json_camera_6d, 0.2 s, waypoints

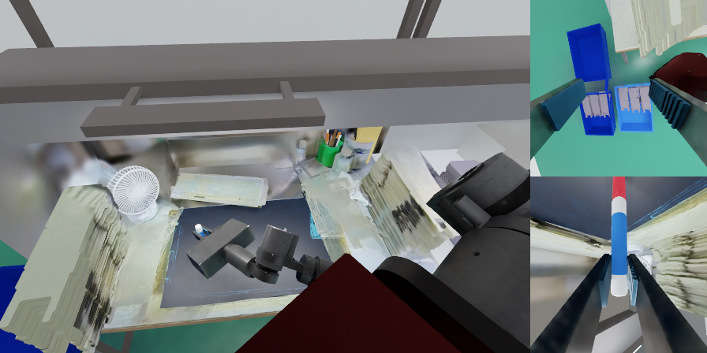R -182 159 712, -61 -9 79, -71 50 -49, 16. L -560 270 295, -16 50 85, 98 14 10, 74. Base. Head -39 45. Camera 739, 0 -71 -71
{"right": {"position": [-0.182, 0.159, 0.712], "rotation": [0.350, 0.863, 0.364, -0.713, 0.497, -0.494], "gripper": 0.016}, "left": {"position": [-0.560, 0.270, 0.295], "rotation": [0.070, -0.851, 0.520, 0.984, 0.143, 0.103], "gripper": 0.074}, "base": [0.000, 0.000, 0.000], "head": [-0.680, 0.786]}

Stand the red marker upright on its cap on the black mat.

{"right": {"position": [-0.184, 0.162, 0.713], "rotation": [0.351, 0.863, 0.363, -0.713, 0.497, -0.494], "gripper": 0.000}, "left": {"position": [-0.560, 0.270, 0.295], "rotation": [0.075, -0.852, 0.519, 0.983, 0.151, 0.105], "gripper": 0.074}, "base": [0.000, 0.000, 0.000], "head": [-0.679, 0.784]}
